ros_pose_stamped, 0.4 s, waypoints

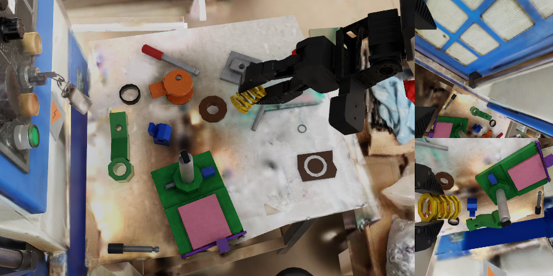R 404 -316 220, 52 43 -74, 62 40 67, 40. L 265 234 528, 54 -9 -84, -16 -99 0, 108. Camera 169 35 1039, 26 -26 -93, -71 -71 0
right_pose: {position: {x: 0.4042, y: -0.3162, z: 0.2202}, orientation: {x: 0.432, y: 0.826, z: 0.335, w: 0.141}}
right_gripper: {position: 0.0396}
left_pose: {position: {x: 0.2653, y: 0.2339, z: 0.5277}, orientation: {x: 0.956, y: -0.077, z: 0.282, w: 0.024}}
left_gripper: {position: 0.1078}

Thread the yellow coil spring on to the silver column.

right_pose: {position: {x: 0.3990, y: -0.2742, z: 0.2217}, orientation: {x: 0.310, y: 0.892, z: 0.280, w: 0.174}}
right_gripper: {position: 0.0000}
